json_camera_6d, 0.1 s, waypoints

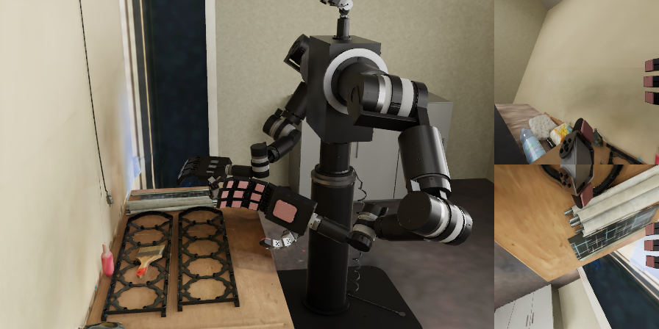R -178 117 2178, -63 77 10, -33 -38 87, 117, tips -37 84 167, 69 210 227, 65 238 202, 65 257 170. L 29 192 1399, -80 59 14, 59 72 36, 122, tips -34 -91 164, 70 -223 214, 64 -250 189, 61 -267 155. Camera 939, 0 -94 -34
{"right": {"position": [-0.178, 0.117, 2.178], "rotation": [-0.705, -0.512, -0.491, -0.326, -0.381, 0.865], "gripper": 0.117, "thumb": [-0.037, 0.084, 0.167], "index": [0.069, 0.210, 0.227], "middle": [0.065, 0.238, 0.202], "ring": [0.065, 0.257, 0.170]}, "left": {"position": [0.029, 0.192, 1.399], "rotation": [-0.113, -0.372, 0.921, 0.592, 0.720, 0.363], "gripper": 0.122, "thumb": [-0.034, -0.091, 0.164], "index": [0.070, -0.223, 0.214], "middle": [0.064, -0.250, 0.189], "ring": [0.061, -0.267, 0.155]}}

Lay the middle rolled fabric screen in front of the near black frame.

{"right": {"position": [-0.182, 0.119, 2.175], "rotation": [-0.711, -0.502, -0.492, -0.325, -0.386, 0.863], "gripper": 0.117, "thumb": [-0.037, 0.084, 0.167], "index": [0.068, 0.210, 0.227], "middle": [0.065, 0.238, 0.202], "ring": [0.064, 0.257, 0.170]}, "left": {"position": [0.029, 0.192, 1.399], "rotation": [-0.113, -0.372, 0.921, 0.592, 0.720, 0.363], "gripper": 0.122, "thumb": [-0.034, -0.091, 0.164], "index": [0.070, -0.223, 0.214], "middle": [0.064, -0.250, 0.189], "ring": [0.061, -0.267, 0.155]}}
